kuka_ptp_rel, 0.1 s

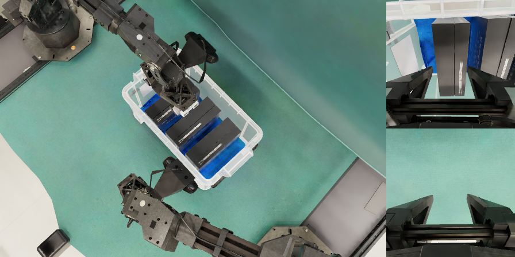R joints 22 10 18 -1 61 116, -143 -115 83, 1 2 -100, -5 -100 -2, 56. L joints 11 16 2 0 71 -77, 73 38 126, 0 -4 -100, -5 -100 4, 56. Camera -87 -205 895, 18 19 -97, 72 -70 0

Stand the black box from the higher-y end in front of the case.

R: GRIP(55.9)
L: PTP_REL {A1 -0.11, A2 0.61, A3 0.07, A4 0.21, A5 -0.18, A6 -0.14}
